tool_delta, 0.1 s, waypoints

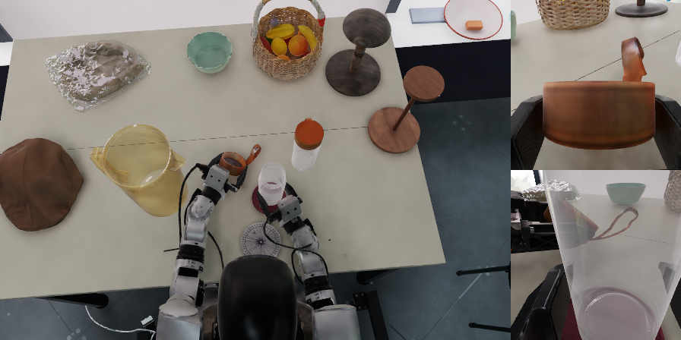R 27 1021 348, -49 1 87, 87 1 49, 63. L -70 1023 420, 47 19 86, 87 8 -49, 68. Camera 1077, -1 93 36, 100 1 0

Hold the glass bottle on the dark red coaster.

R500499500501501500459 L487510505497503489460
